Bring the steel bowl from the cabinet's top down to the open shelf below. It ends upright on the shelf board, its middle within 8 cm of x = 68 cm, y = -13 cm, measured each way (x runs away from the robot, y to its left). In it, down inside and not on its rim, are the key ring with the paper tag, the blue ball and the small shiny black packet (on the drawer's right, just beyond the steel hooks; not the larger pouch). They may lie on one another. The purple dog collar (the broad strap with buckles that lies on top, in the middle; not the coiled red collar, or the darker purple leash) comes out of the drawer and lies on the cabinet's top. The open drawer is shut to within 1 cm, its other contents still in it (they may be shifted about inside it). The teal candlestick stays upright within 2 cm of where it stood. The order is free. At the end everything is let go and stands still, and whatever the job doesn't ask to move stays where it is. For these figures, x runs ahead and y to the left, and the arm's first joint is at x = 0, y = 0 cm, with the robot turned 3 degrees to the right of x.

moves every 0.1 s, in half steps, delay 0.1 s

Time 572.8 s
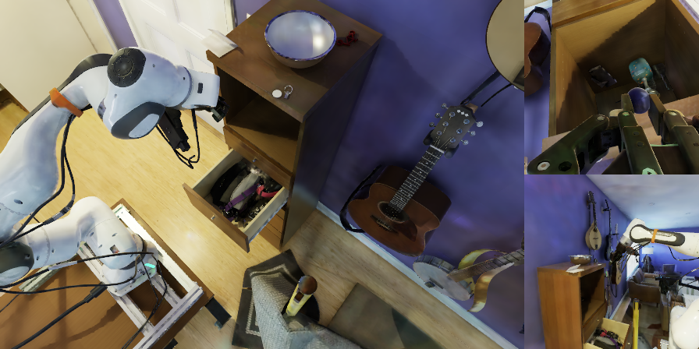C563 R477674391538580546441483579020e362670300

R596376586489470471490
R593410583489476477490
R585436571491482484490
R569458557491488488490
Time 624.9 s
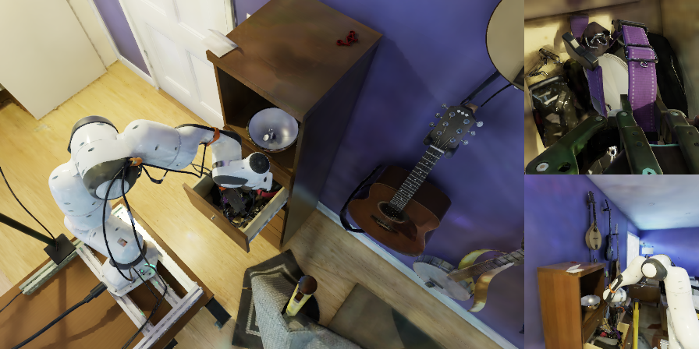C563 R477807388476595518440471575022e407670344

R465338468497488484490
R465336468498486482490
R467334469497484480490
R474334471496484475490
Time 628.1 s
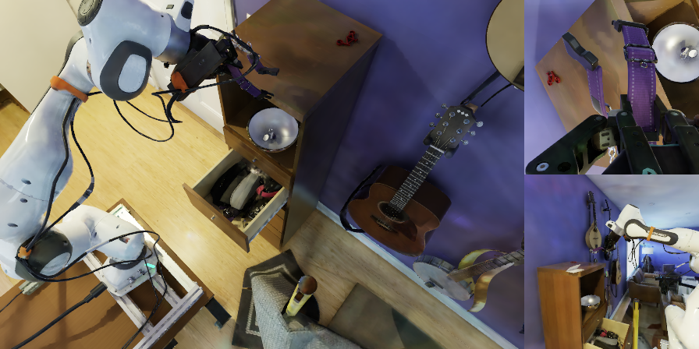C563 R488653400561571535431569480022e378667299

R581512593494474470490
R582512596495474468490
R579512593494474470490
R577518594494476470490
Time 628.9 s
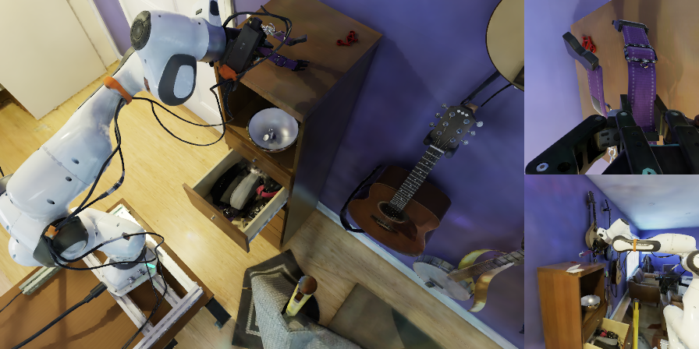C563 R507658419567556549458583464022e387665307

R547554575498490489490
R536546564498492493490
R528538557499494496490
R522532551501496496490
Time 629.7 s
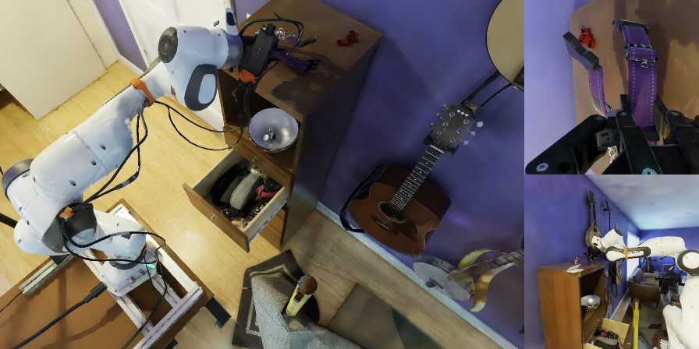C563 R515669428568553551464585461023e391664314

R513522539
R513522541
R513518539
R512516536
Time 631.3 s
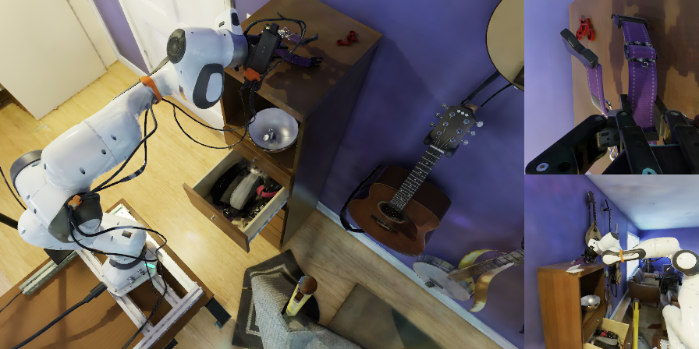C563 R517673434568551552466585461022e393664319

R500502494
R500502494499500502520
R500502494499500502520
R500502494497500501520
R497496497498498499512
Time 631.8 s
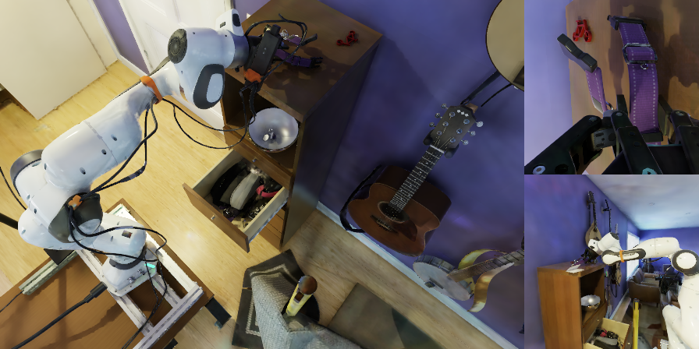C563 R518674433568553551464585461034e393664319

R493490502
R493488502
R493488502
R496488501
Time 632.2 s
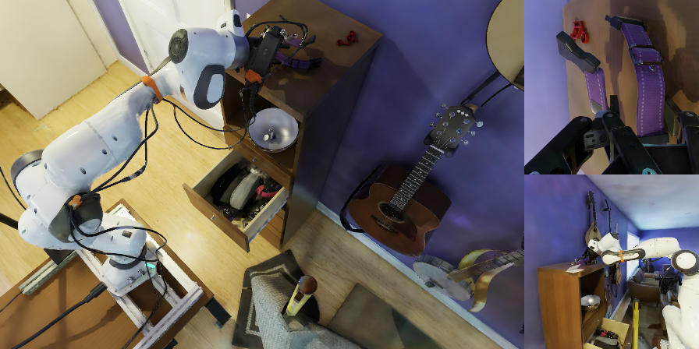C563 R518674433568553551464584461042e393664319

R496490499
R498494499
hold
hold
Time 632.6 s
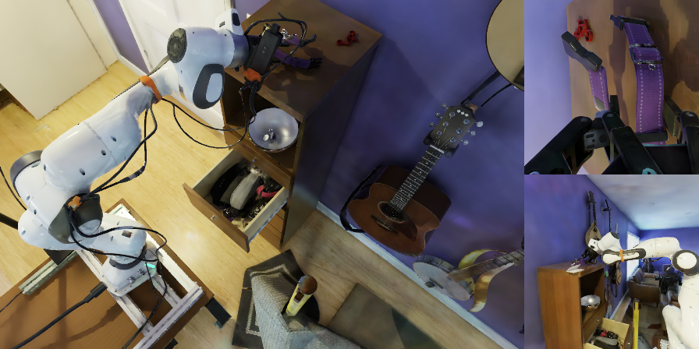C563 R517673433568552552465585460042e393664319

R480488484
R462472471
R442462453502504501500
R432456437501508503500
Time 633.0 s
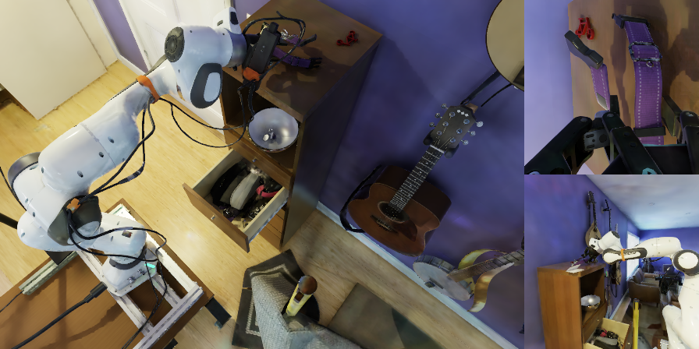C563 R515670433567553553465585460042e392664317

R434466431501510503500
R434478423502518505500
R436490417504526508500
R437496415503532510500
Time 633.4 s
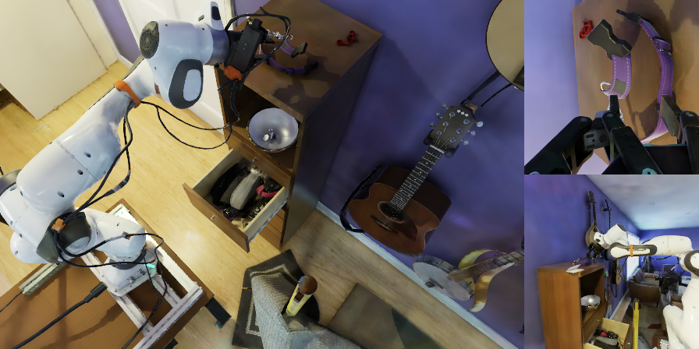C563 R505663424567554551462584462042e387665308

R452502434502528507500
R455504430503530510500
R455506426503532510500
R452504416504538512500
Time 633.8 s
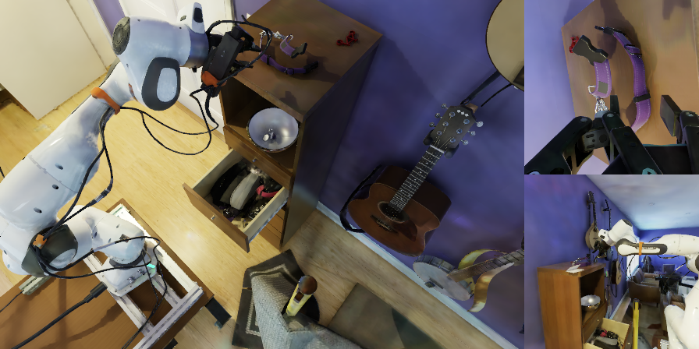C563 R496661414569558543451581468042e380667301

R464504434504530508500
R461510431504534508500
R461520426504538508500
R463524425504540508500
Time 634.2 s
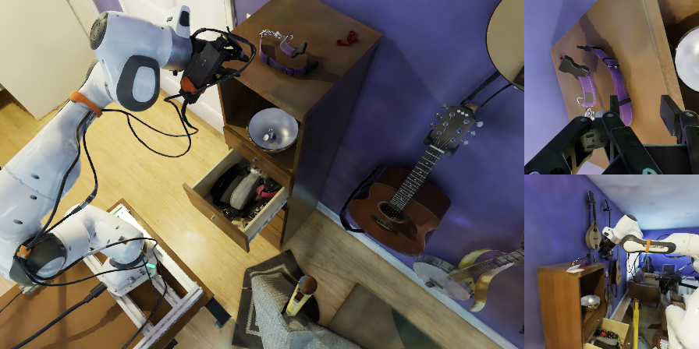C563 R489660406570562536443579475042e375669297

R462538424503542510460
R462550422505546510460
R470552430504542508461
R478566437504542508471
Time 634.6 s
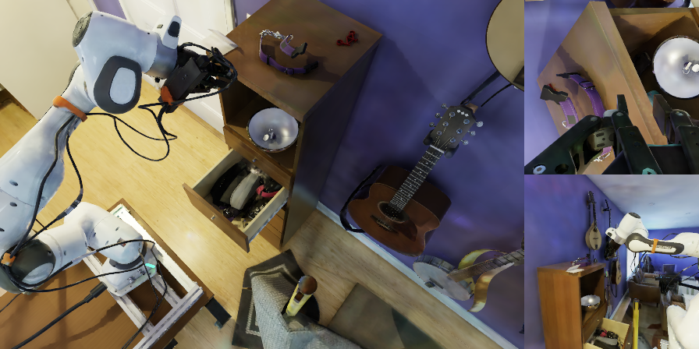C563 R482665396570567525434574486024e369671294

R484578443504542508481
R488590447504542508492
R495568460503534503500
R500572466502530501500
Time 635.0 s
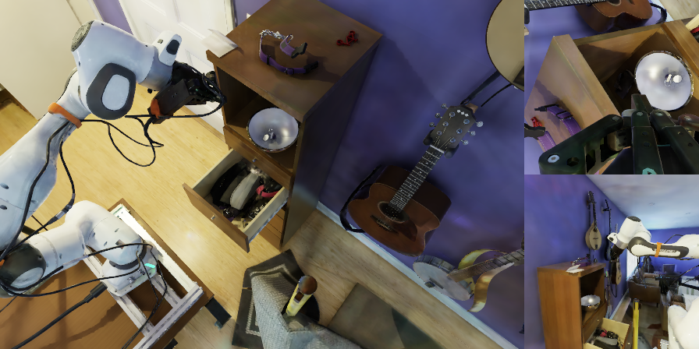C563 R477676390567573515427568499000e363673292

R503578469502530501500
R503592467501532503500
R506576472502528501500
R508578473502528501500
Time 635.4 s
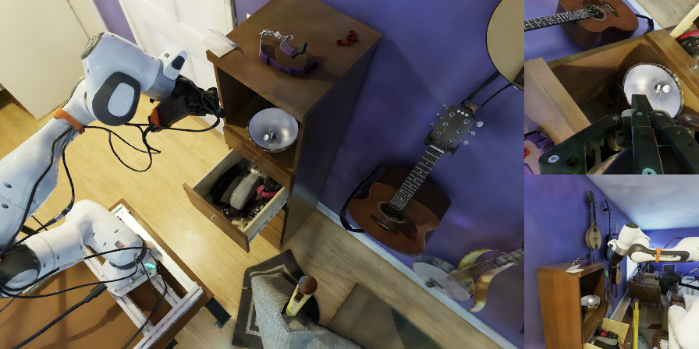C563 R476686387565575509424565506000e361673292

R509580476503528499500
R509590476502530501500
R510574478503524499500
R511576481503524497500
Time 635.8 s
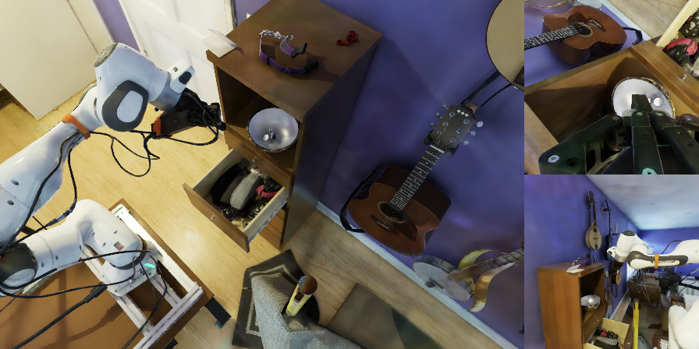C563 R475698385562578503422561514000e360673293

R513580481503526497500
R513590481504528499500
R514574484503524497500
R516576487503524497500
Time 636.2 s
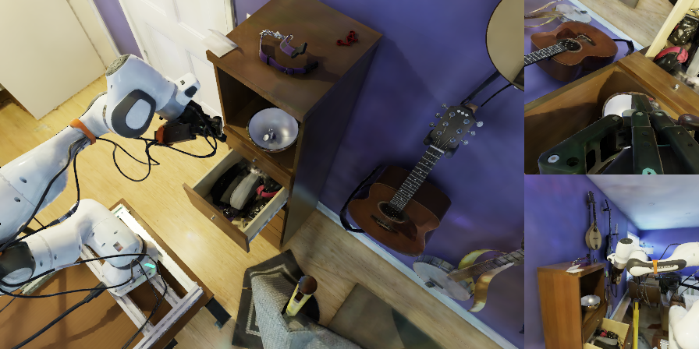C563 R474710383559581498421558522000e359673294

R517582487503524497500
R517592487503526499500
R517576489503522499500
R519580490503524499500
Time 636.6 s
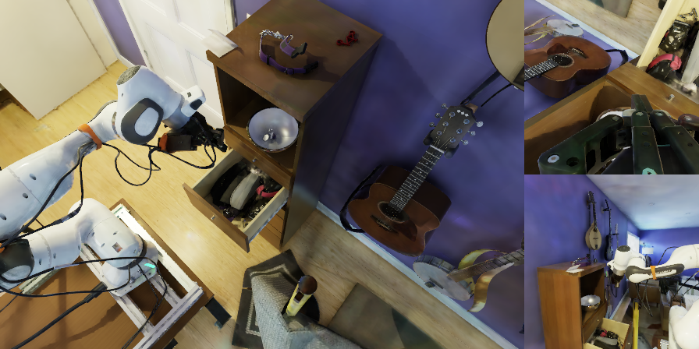C563 R474722382556583494422555529000e359673296

R519582490503524499500
R517594487504526499500
R517578489503522499500
R519582490503522499500
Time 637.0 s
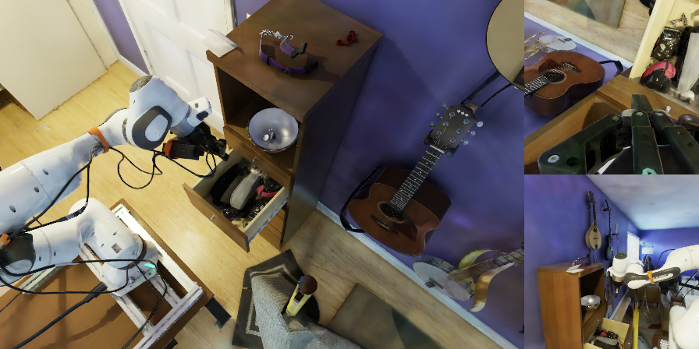C563 R474733381552585489423552537000e360671299

R520584492503522499500
R520596492503524499500
R520580492503520499500
R522582493503520499500
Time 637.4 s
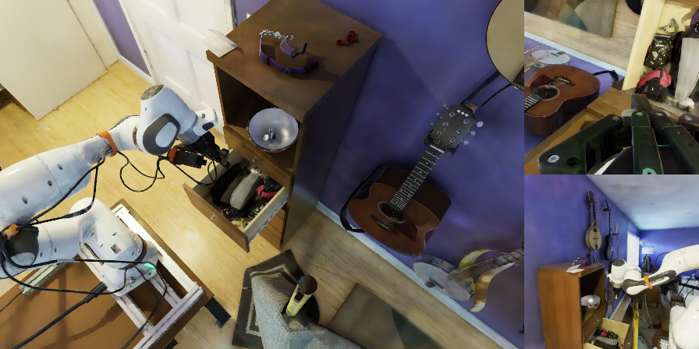C563 R474747380547587486424548544000e362669303

R525586494503518499500
R525596494503520499500
R525580494501516498500
R527584495499516496500
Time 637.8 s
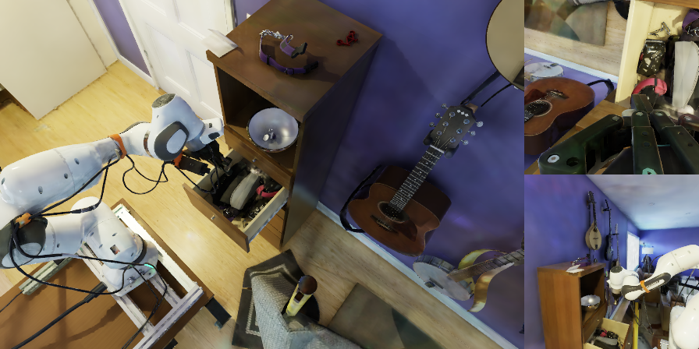C563 R475757379544589484426545549000e366667308

R529586496499516496500
R531596496501516496500
R527582495499514496500
R529586496499512497500
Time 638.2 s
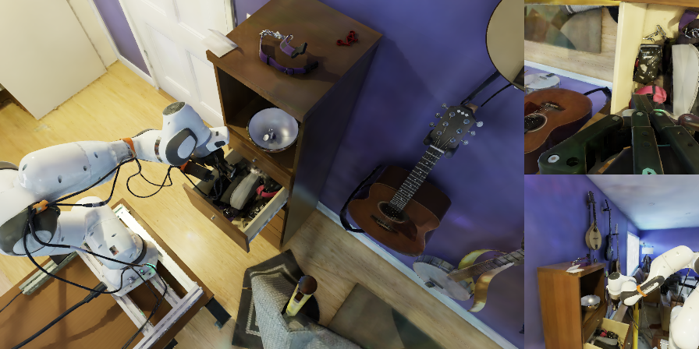C563 R477769379541589482428544554000e372665314

R532588499501512496500
R533598502501514496500
R530582500501512496500
R527588501501512498500
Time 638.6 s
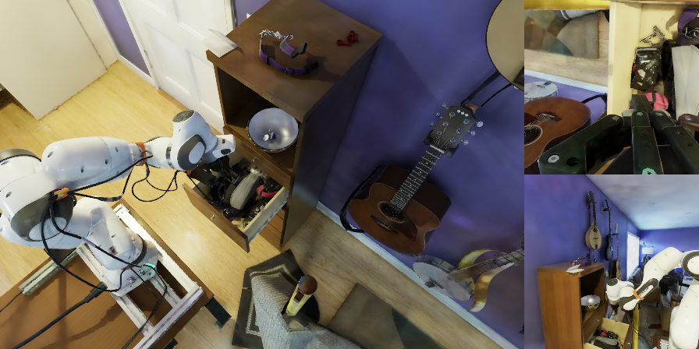C563 R479780379539590480430543557000e379664321

R530590505501512498500
R534596506501512498500
R532580505501510498500
R533586508503510499500
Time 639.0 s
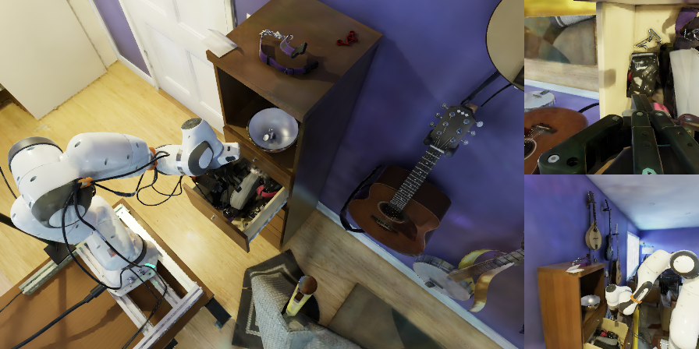C563 R481792379537590478432542560000e388664328

R535592509503510499500
R537600509503512499500
R531586507503510499500
R533590508503508499500
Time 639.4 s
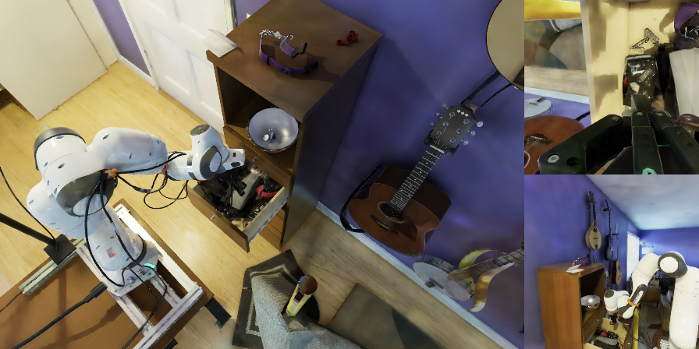C563 R484804380534591477434541563000e399666336

R538594507503508499500
R540602506503508499500
R535586504503508499500
R538592505504506499500
